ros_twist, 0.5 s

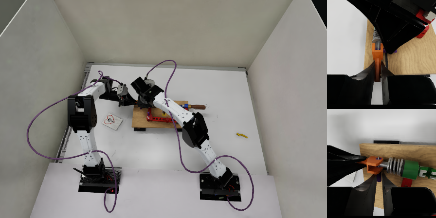R 380 126 101, 43 29 -85, 1 -95 -31, 9. L 399 166 99, 1 -97 -25, -100 -1 -1, 10. Camera -108 -23 984, 47 2 -88, 5 -100 0

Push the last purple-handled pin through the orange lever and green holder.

right_twist: {linear: {x: -0.008, y: -0.001, z: -0.003}, angular: {x: -0.01, y: 0.03, z: 0.02}}
right_gripper: {position: 0.025}
left_twist: {linear: {x: 0.001, y: 0.003, z: 0.000}, angular: {x: 0.02, y: -0.01, z: 0.00}}
left_gripper: {position: 0.000}
